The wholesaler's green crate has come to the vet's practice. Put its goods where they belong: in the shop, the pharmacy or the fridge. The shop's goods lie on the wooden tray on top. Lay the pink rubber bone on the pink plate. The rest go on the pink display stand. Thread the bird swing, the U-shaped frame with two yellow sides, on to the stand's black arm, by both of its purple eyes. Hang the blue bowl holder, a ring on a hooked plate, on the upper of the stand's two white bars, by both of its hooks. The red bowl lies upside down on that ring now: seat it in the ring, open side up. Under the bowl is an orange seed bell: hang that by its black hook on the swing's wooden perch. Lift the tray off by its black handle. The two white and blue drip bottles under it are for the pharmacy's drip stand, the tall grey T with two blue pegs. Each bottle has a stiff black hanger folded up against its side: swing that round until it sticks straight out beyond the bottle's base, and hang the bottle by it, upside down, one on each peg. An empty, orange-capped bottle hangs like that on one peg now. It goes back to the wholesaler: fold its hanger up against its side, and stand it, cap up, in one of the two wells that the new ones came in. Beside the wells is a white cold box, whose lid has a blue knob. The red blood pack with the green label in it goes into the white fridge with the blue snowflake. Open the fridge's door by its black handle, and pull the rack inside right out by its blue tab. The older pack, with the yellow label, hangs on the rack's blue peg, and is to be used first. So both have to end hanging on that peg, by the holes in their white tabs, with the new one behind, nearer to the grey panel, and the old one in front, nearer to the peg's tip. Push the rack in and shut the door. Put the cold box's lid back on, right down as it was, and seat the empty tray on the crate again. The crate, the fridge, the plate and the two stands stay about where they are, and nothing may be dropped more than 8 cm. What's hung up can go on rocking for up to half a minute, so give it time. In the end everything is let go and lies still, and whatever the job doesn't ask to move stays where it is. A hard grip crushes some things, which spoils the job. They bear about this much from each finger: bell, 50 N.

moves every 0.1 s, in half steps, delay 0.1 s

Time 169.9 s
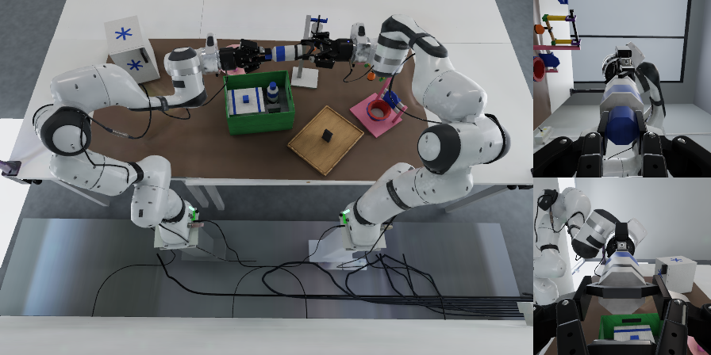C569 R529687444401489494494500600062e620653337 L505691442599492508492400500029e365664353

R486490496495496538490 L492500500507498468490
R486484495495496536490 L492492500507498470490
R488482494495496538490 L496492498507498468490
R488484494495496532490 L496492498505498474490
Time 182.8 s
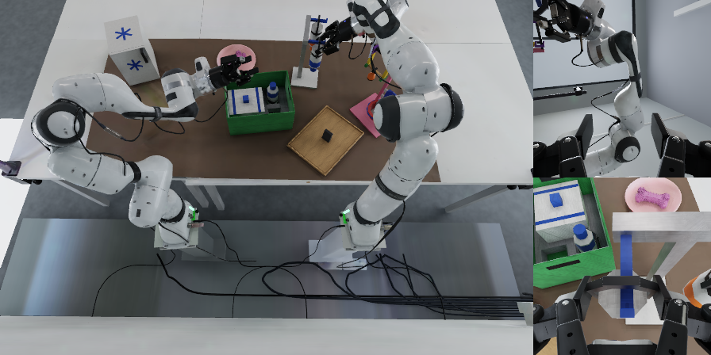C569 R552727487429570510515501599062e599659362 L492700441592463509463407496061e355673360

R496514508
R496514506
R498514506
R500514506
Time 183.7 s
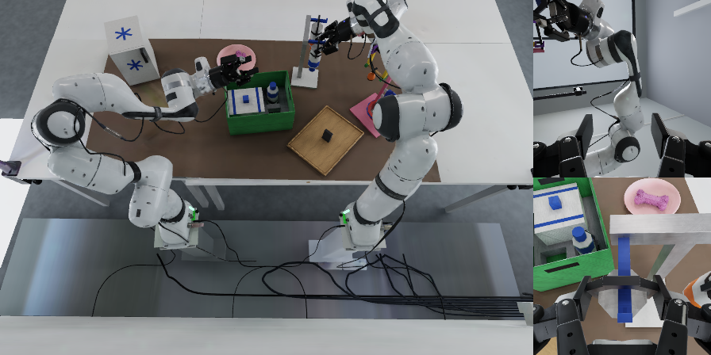C569 R551727487428569510515501599062e599659362 L492700441592463509463407496061e355673360

R504500500500500498522
R504500500500500498517
R506498500500502500505
R506496500
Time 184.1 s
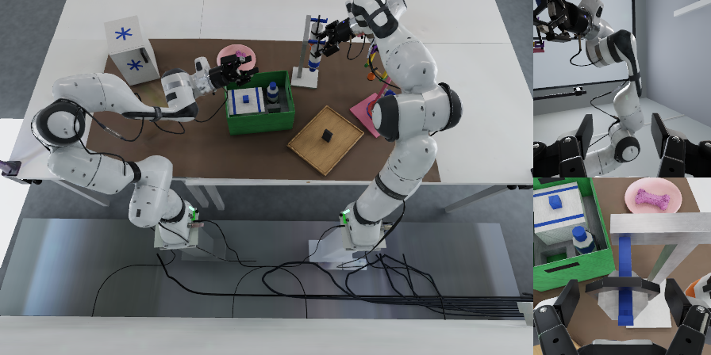C569 R551728487429569509515502599084e599659362 L492700441592463509463407496061e355673360

R506494500
R502496498
R500496496
R500496496
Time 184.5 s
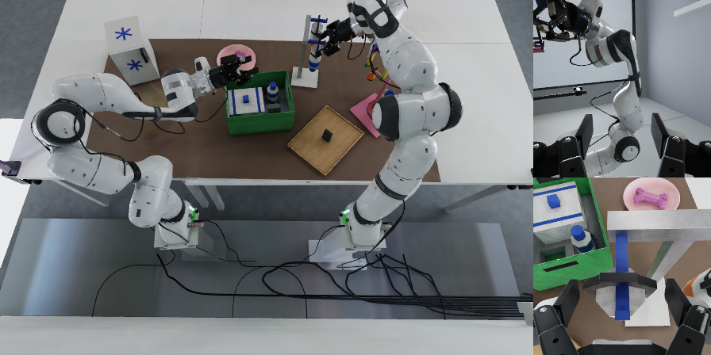C569 R551728487429569510515501599084e599659362 L492700441592463509463407496061e355673360

R500496496
R500496496
R516482493
R530468491
R552454490
R568444486
R576442487
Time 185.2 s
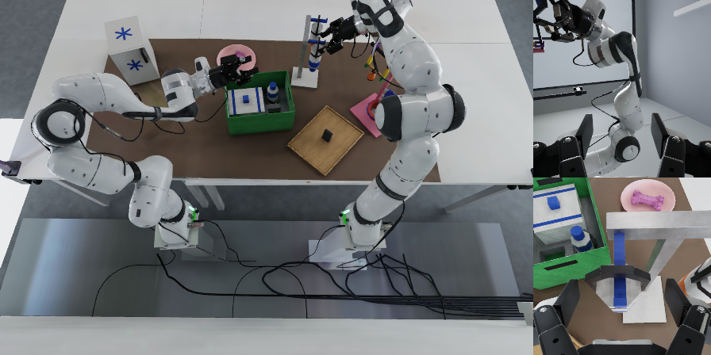C569 R555724487428569512516500599084e601658361 L492700441592463509463407496061e355673360

R580442495
R571454522498496498500
R560466546
R539486573498496498500
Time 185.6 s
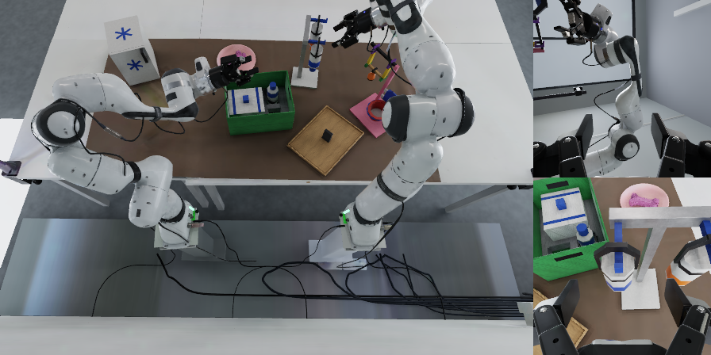C569 R567714487427567512516500599084e604658360 L492700441592463509463407496061e355673360

R519504597498496500500
R504516614
R498524620500494502500
R493522592500492500500
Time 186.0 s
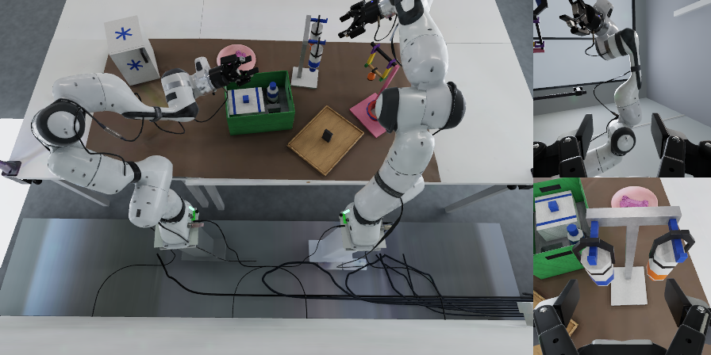C569 R572711496426566513517501599084e603662369 L492700441592463509463407496061e355673360

R491520582502492500500
R487512573502492502500
R484506567502492504500
R486504553502492502500
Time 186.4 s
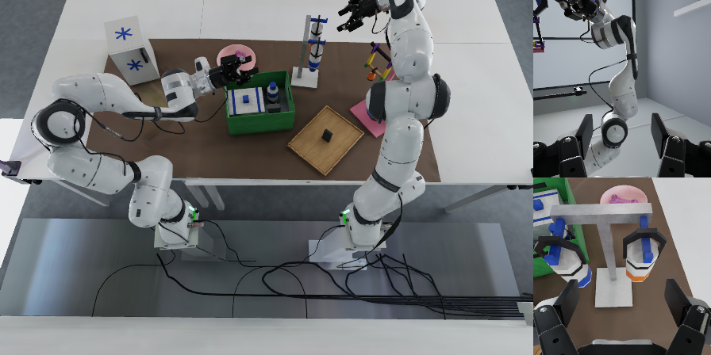C569 R572714508426566512516500599084e601669381 L492700441592463509463407496061e355673360

R481512541500494502500
R473516531
R467518525
R467516521
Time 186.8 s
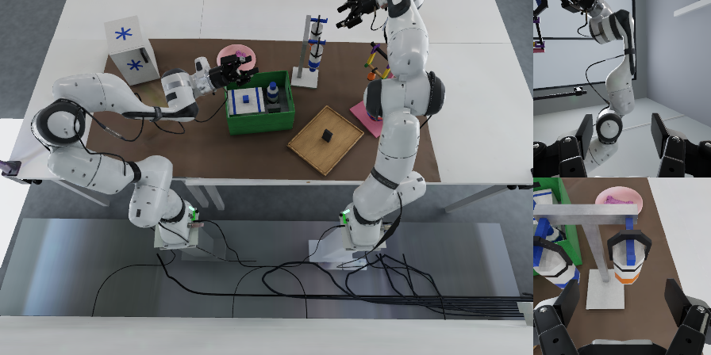C569 R571715512425565512515499599084e601674386 L492700441592463509463407496061e355673360

R469516521
R471514521
R471514523
R473514523
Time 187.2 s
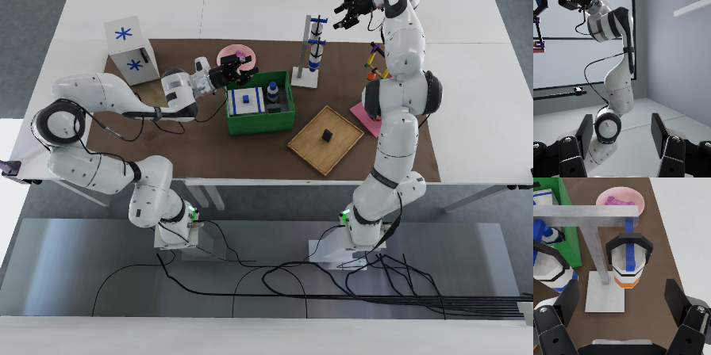C569 R569717513425565511514500599084e600675387 L492700441592463509463407496061e355673360

R477512521
R481508519
R483506519
R483504517
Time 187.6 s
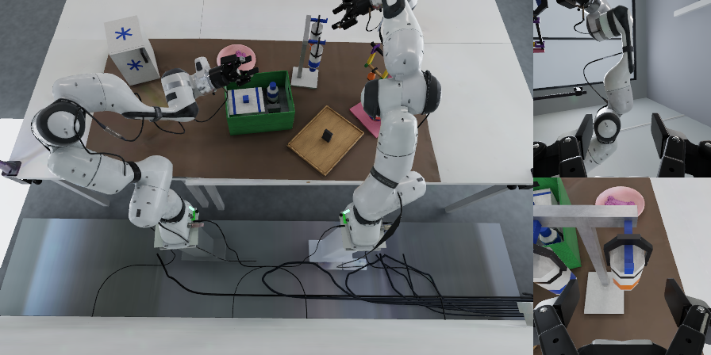C569 R568718514425565511514500599084e600676388 L492700441592463509463407496061e355673360

R483504517
R487506514
R492508510
R498504504
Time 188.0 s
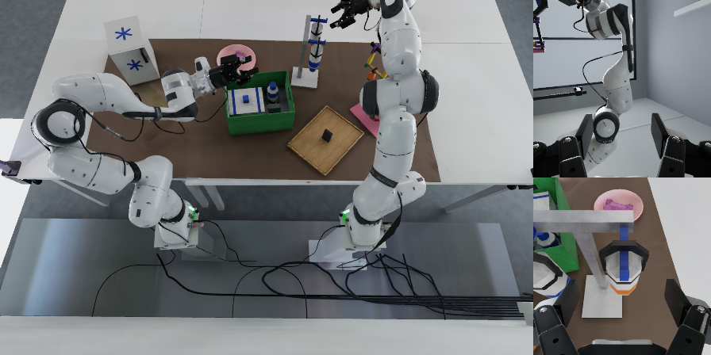C569 R566718516424564511514500599084e600677389 L492700441592463509463407496061e355673360

hold
R504496496
R504494494
R502496494
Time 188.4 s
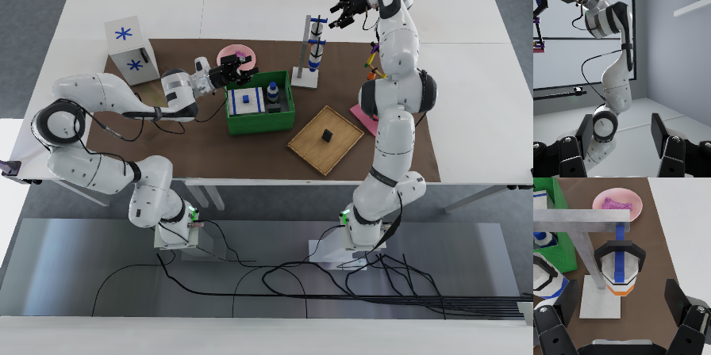C569 R565719517425565511514500599084e599678390 L492700441592463509463407496061e355673360

R500498494
R500498496
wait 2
R482514499
R464528501
R450540504
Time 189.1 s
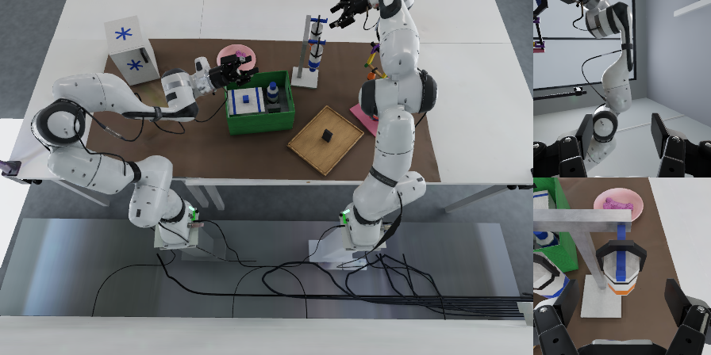C569 R565719516424565510513500599084e599678390 L492700441592463509463407496061e355673360

R444548506
R448546508
R458540507
R468532507
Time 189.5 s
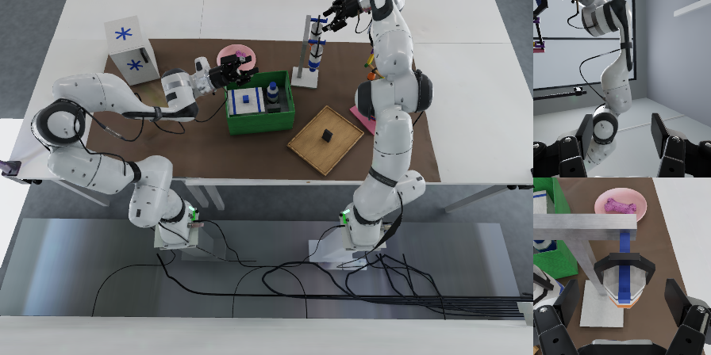C569 R557725516425565509513501599084e596679391 L492700441592463509463407496061e355673360

R474526507
R482520505
R486516504
R490512504
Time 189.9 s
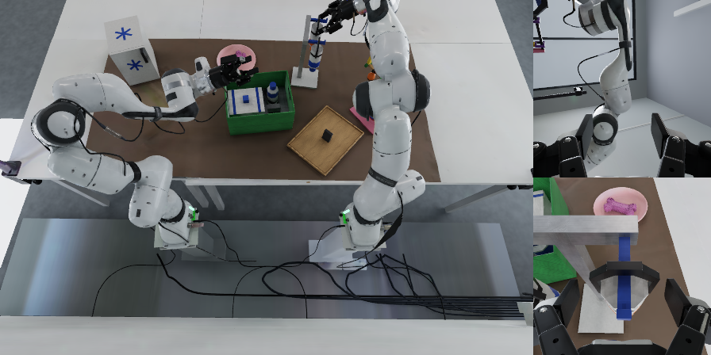C569 R555727517425565509513501599084e595680391 L492700441592463509463407496061e355673360

R492510504
R492510504
R492510504
R492510500
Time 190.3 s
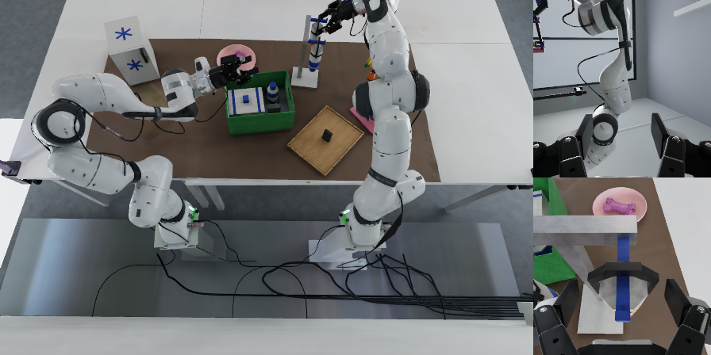C569 R555727517425565510513501599084e595680391 L492700441592463509463407496061e355673360

R494506498502500500460
R498502498502498500460
R500496496502498500460
R502496498502500500460
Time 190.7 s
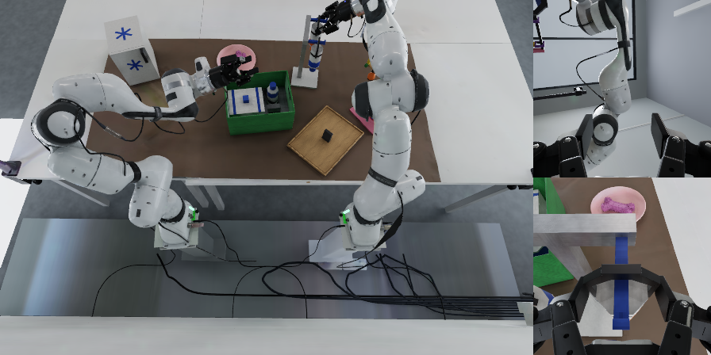C569 R554729518425565510514501599065e595680391 L492700441592463509463407496061e355673360

R502496498500500500460
R502496496500500500460
R502496496500500500460
R502496496
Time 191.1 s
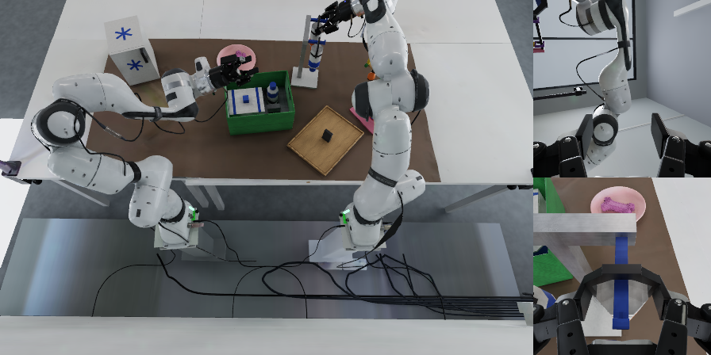C569 R554729518425565510514500599062e595680391 L492700441592463509463407496061e355673360

R502496498
R500496498
hold
R500486500
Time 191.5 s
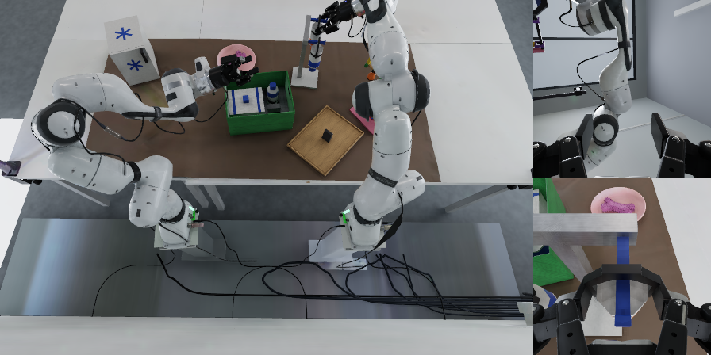C569 R554728517424565510514500599062e595679390 L492700441592463509463407496061e355673360

R500474500
R500476500
R500482500
R500492500
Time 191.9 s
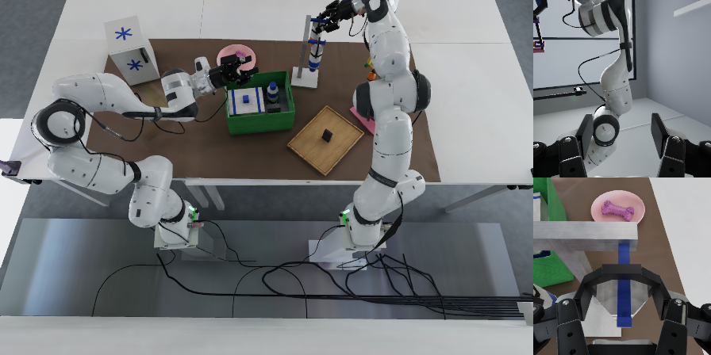C569 R554725517424564511514499599062e595678390 L492700441592463509463407496061e355673360

hold
hold
hold
R502502502
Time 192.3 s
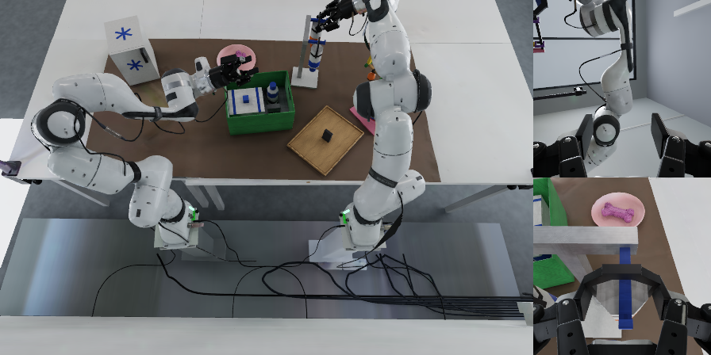C569 R554725517424564511514499599062e595678390 L492700441592463509463407496061e355673360

R504502504
R504504504
R504506506
R504506506
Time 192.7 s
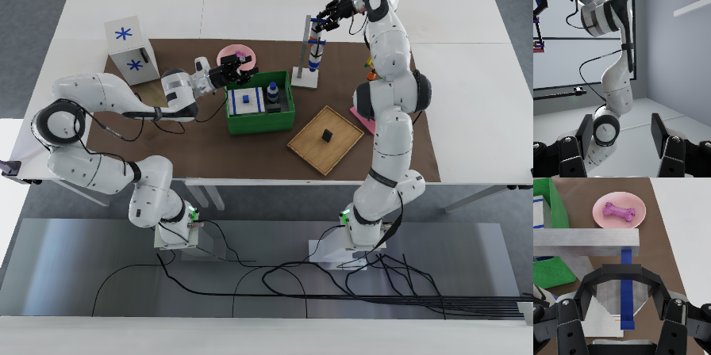C569 R554724517424565510514500599062e595678390 L492700441592463509463407496061e355673360

R504506504
hold
hold
hold
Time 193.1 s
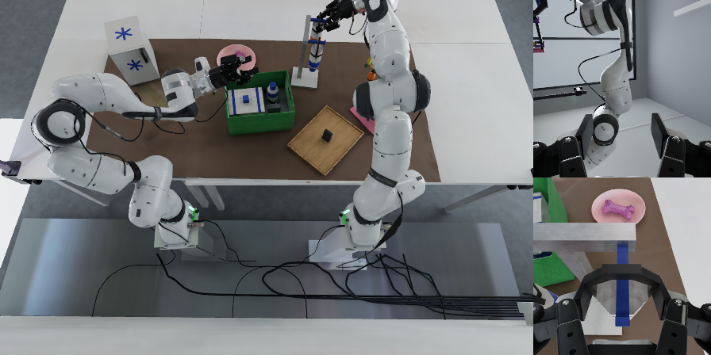C569 R554725517425565510514500599062e595679391 L492700441592463509463407496061e355673360

R498496498
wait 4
R524498495
R550500490
R572500487
R585498483
R587496481
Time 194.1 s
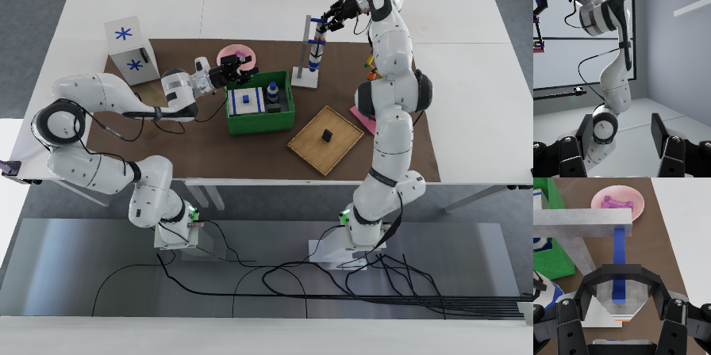C569 R562726517425565510515501599062e598679391 L492700441592463509463407496061e355673360

R585496477
R581494465
R578494455
R560492432
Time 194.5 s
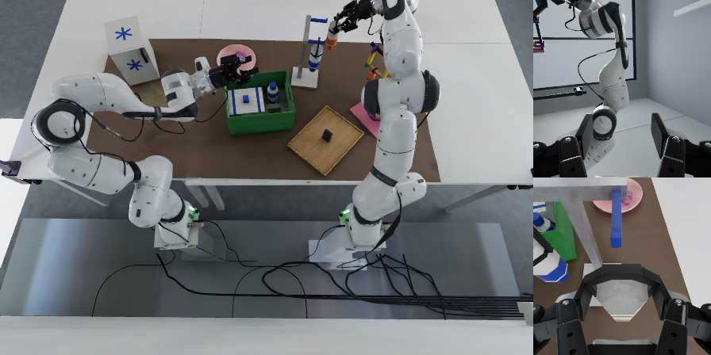C569 R574725516425566510515501599062e602678390 L492700441592463509463407496061e355673360

R541488410
R514484393
R496482384
R484482381504500504490
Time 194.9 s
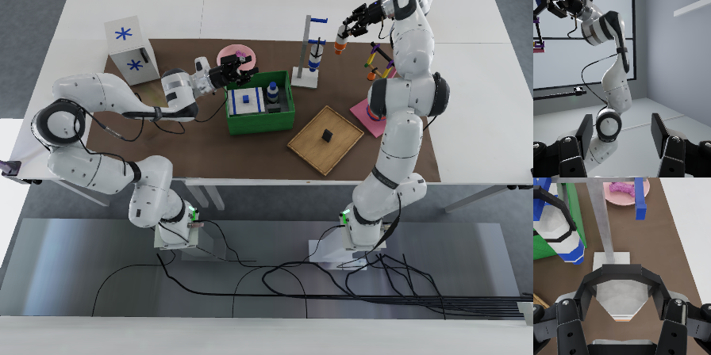C569 R581724507426566509514502599062e604672384 L492700441592463509463407496061e355673360

R480486381506500504490
R482490379506500504490
R486494378504500504490
R486494378504500506490
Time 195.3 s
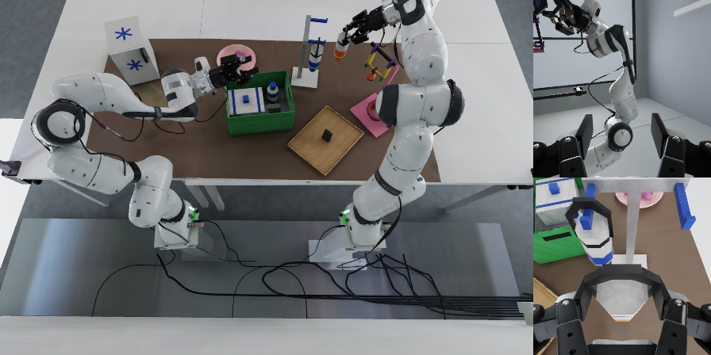C569 R579720493426566509513502599062e605662370 L492700441592463509463407496061e355673360

R486492380504500506490
R480486385504500510490
R474480387504500512490
R464472393505498516490
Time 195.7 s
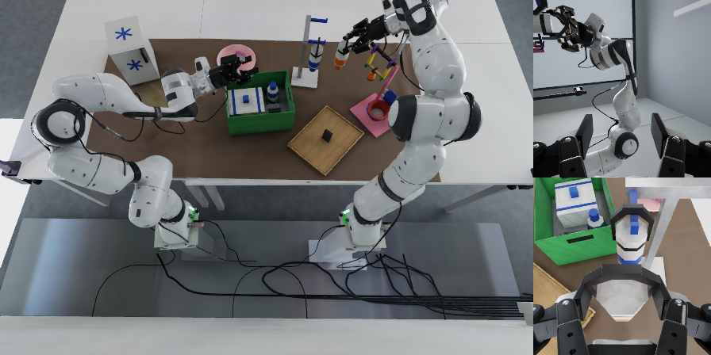C569 R576716477424565508512501599062e609656354 L492700441592463509463407496061e355673360

R458466399505496520490
R453458410503494526490
R449452420503492530490
R442444432503492536490
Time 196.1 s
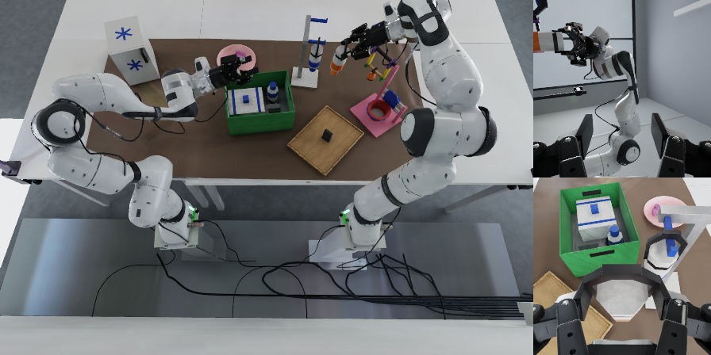C569 R571710465419558506508501600062e613653343 L492700441592463509463407496061e355673360

R436436444503490542490
R434432452504490544490
R436430456504488546490
R437432460504488548490
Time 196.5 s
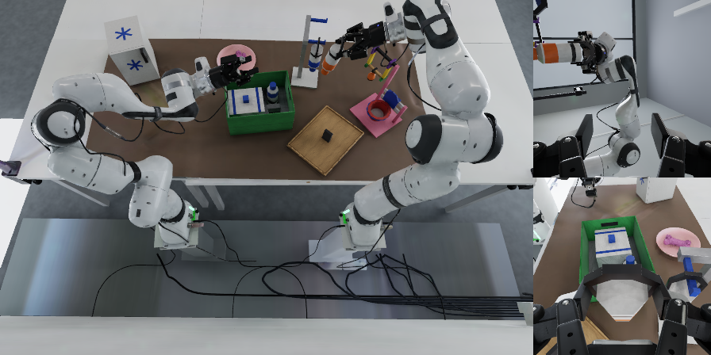C569 R563701459411546501502502600062e615653340 L492700441592463509463407496061e355673360

R437432460504490552490
R433440462504492556490
R433446462502494560490
R433460462500498562490
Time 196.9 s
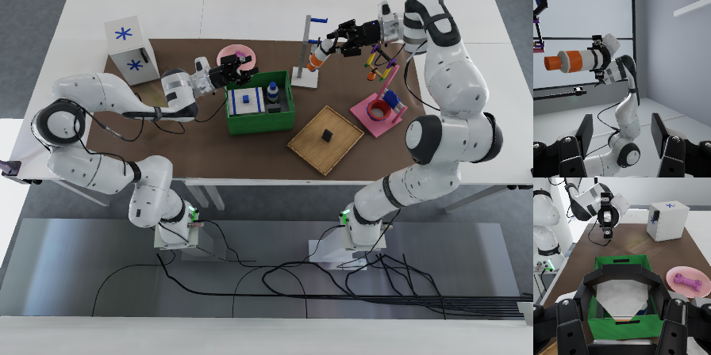C569 R552690454403525494494501600062e615653340 L492700441592463509463407496061e355673360

R435472466498500564490
R437482468498502564490
R439490472496504564490
R461498485498506546490
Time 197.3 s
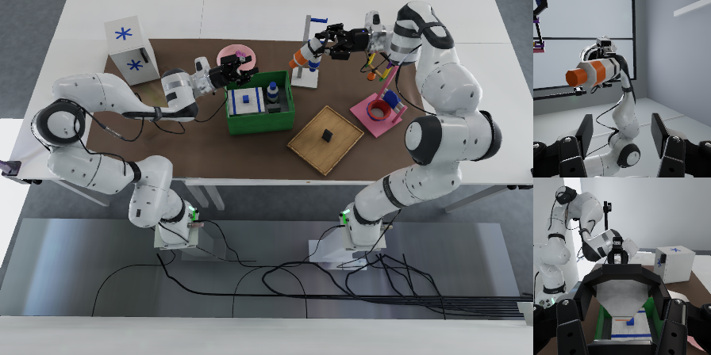C569 R540685449401497490490499600062e614653340 L492700441592463509463407496061e355673360

R468504491497508542490
R472500495497508540490
R472498495495508542490
R482504499497508532490
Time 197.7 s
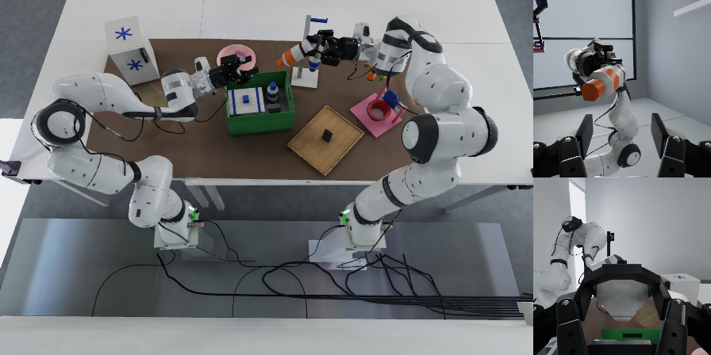C569 R533683445404476490490499599062e612653343 L492700441592463509463407496061e355673360

R484506501497510528490
R488504504497510526490
R488502502497510526490
R488504502497510524490
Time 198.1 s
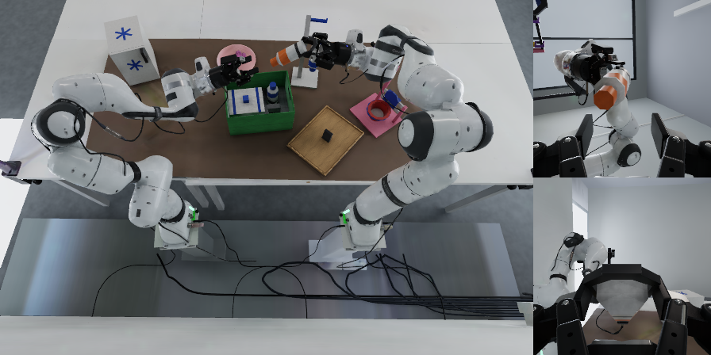C569 R530683444406467490490499599062e611653345 L492700441592463509463407496061e355673360

R488506502497510522490
R488506502497510522490
R488506502497510522490
R494508506497510516490
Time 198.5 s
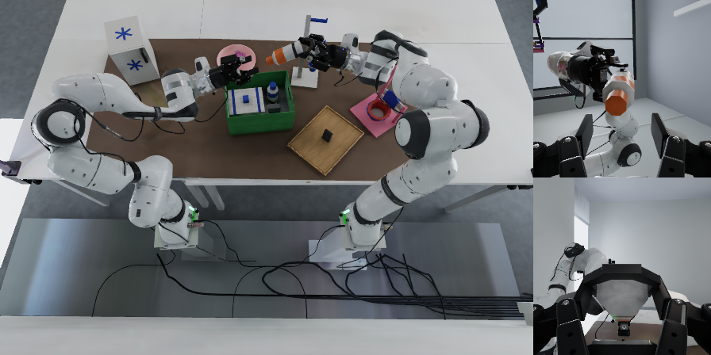C569 R527683443409459490490498599062e609654347 L492700441592463509463407496061e355673360

R500510508496510512490
R504510510498510510490
R506506510498510508490
R506506510498510508490
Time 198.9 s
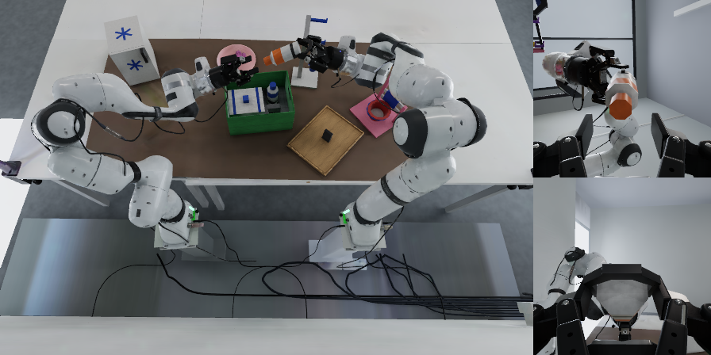C569 R526683443410457490489498599062e608654348 L492700441592463509463407496061e355673360

R506508510496510508490
R506510508498508506490
R504508504498506504490
R502504502
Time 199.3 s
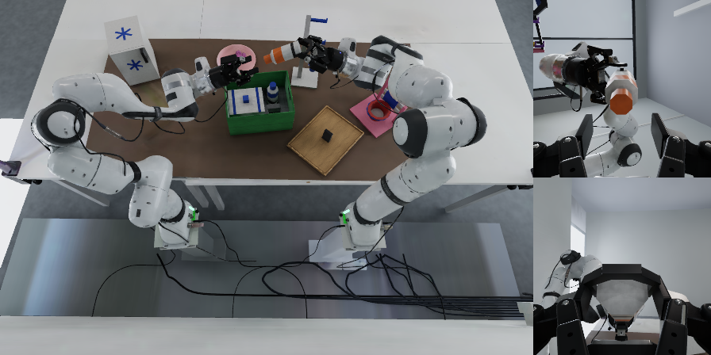C569 R526684444411454493493499600062e608654348 L492700441592463509463407496061e355673360

hold
hold
hold
hold
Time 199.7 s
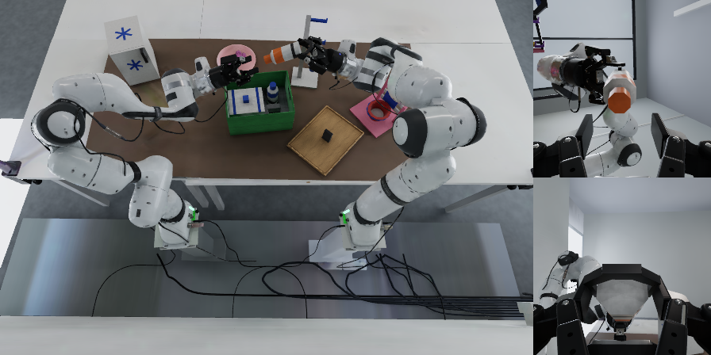C569 R527684444412453494494499600062e608654348 L492700441592463509463407496061e355673360

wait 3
L520494503500502500500
L540488505498504500500
L560480508498506500500
L570478512498506500500
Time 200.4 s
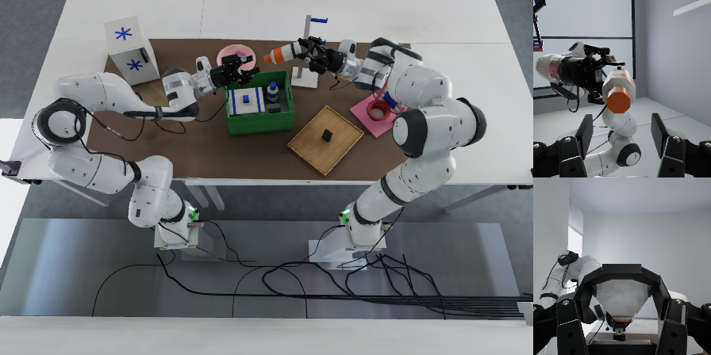C569 R527684444412453494494499600062e608654348 L494699441592462508462407497061e356672361

L557486514
L549488514
L539490515
L524492511
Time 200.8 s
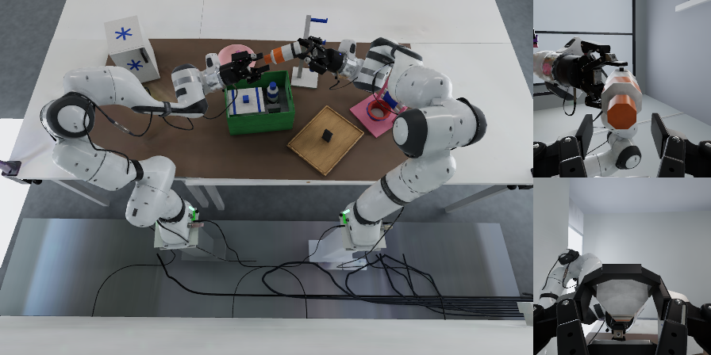C569 R527684444412453494494499600062e608654348 L503696441592462506462407498061e362670365

L514494509
L506498510
L502498510
L502498508
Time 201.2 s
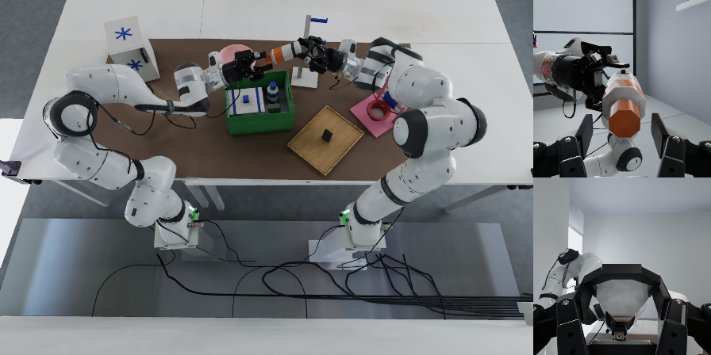C569 R527684444412453494494499600062e608654348 L504696442593462506463407498061e364670366

L502498508
L504498506498502500460
L504500504498502500460
L502500502498502500460
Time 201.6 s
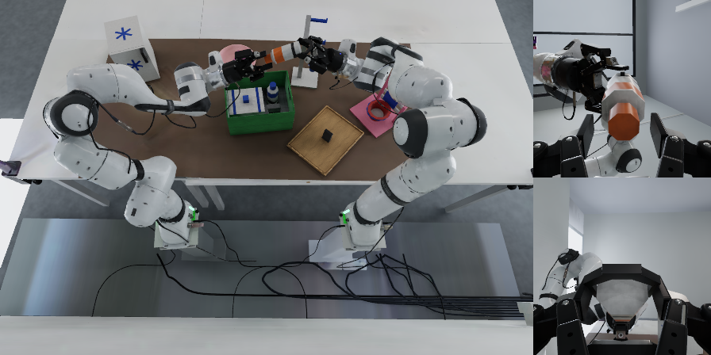C569 R527684444412453494494499600062e608654348 L504695442592462506462407498051e364670366

L502500500498502500460
L500500498498502502471
L500500498498502502471
L500500498498502502471
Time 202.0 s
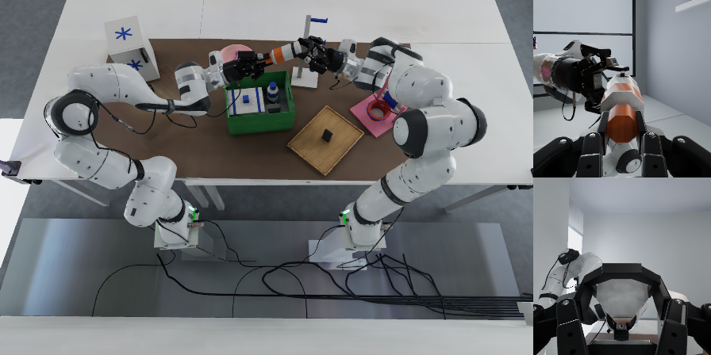C569 R527684444412453494494499600062e608654348 L505695443592462506462407498029e364670367

hold
hold
hold
hold
R498500498502500490490 L498494498500500508490
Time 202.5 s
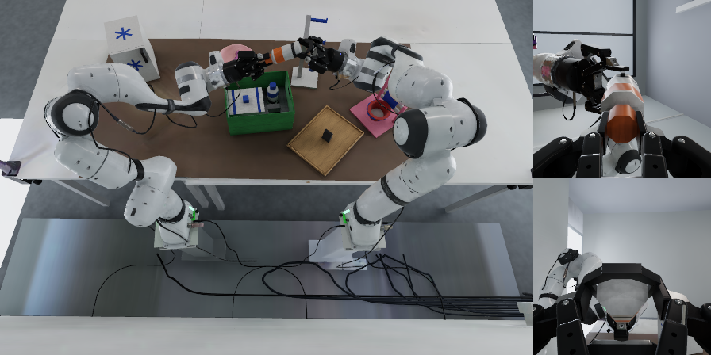C569 R527684444412453495494500600062e609654347 L505695443592462506462407499029e364670366

R496498498501500480490 L496488498501500516490
R494498496503498468490 L494482496501500524490
R494498494505498464490 L494480494501500528490
R494498494505498464490 L494480494501500528490
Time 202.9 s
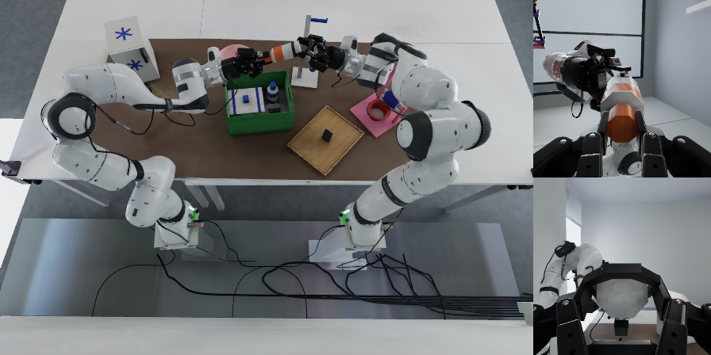C569 R526683445408461495494500600062e610653345 L504694443595470507470405500029e363668363

R496502494503500472490 L496488494501502520490
R496506494503500474490 L498494496501502520490
R496512496503498472490 L498498496501502520490
R496512496503498468490 L498496496501500524490
